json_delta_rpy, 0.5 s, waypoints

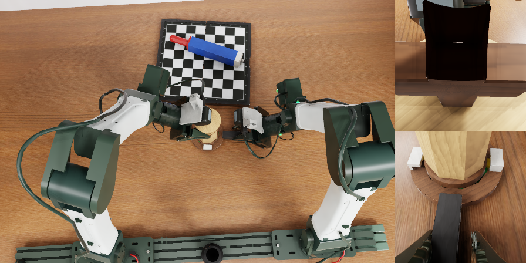R 302 -88 15, 4 80 -60, 100 -5 0, 31. L 304 -1 79, -11 -83 -55, -99 14 -1, 53. Camera 8 26 895, 33 0 -94, -5 -100 -1

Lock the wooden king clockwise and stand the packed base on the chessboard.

{"right": {"position": {"x": -3.0, "y": -46.5, "z": 47.9}, "rotation": {"roll": 1.9, "pitch": -1.2, "yaw": 2.0}, "grip": 0.34}, "left": {"position": {"x": 3.2, "y": -2.4, "z": 12.7}, "rotation": {"roll": 0.3, "pitch": -0.3, "yaw": 0.1}, "grip": 0.13}}
